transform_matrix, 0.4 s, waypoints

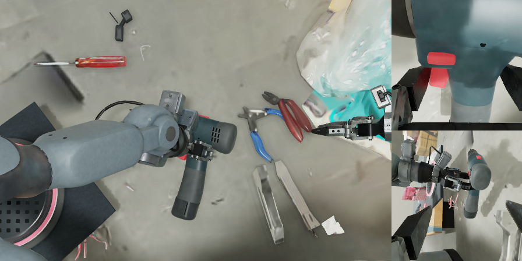R 323 -234 252, 31 88 -36, 20 -43 -88, 83. L 374 8 94, -4 -27 -96, -50 -83 25, 70. Camera 141 76 1336, 22 -7 -97, -28 -96 0
right matrix: 0.929 0.200 0.311 0.323 -0.202 -0.429 0.881 -0.234 0.309 -0.881 -0.358 0.252; gripper: 0.083
left matrix: 0.864 -0.502 -0.036 0.374 -0.491 -0.827 -0.274 0.008 0.108 0.254 -0.961 0.094; gripper: 0.070

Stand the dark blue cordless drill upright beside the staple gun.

right matrix: 0.929 0.200 0.310 0.323 -0.201 -0.430 0.880 -0.234 0.309 -0.881 -0.359 0.252; gripper: 0.084
left matrix: 0.747 -0.664 0.041 0.324 -0.507 -0.609 -0.610 -0.004 0.430 0.435 -0.791 0.130; gripper: 0.029
